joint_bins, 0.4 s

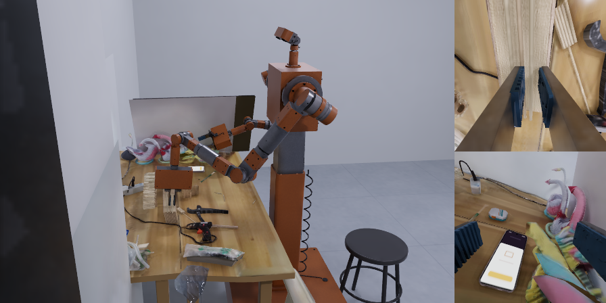R joints 70 -69 -83 -119 13 29 -9, 395 -401 154, 94 -1 -33, 10 -95 31, 88. L joints -124 -100 131 -76 -11 104 43, 551 152 79, 10 1 -99, -99 -7 -10, 13. Camera 475 1776 901, -10 -93 -34, -99 10 0

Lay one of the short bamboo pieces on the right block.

128 102 122 123 109 139 123 108 129 133 125 101 125 151 127 36
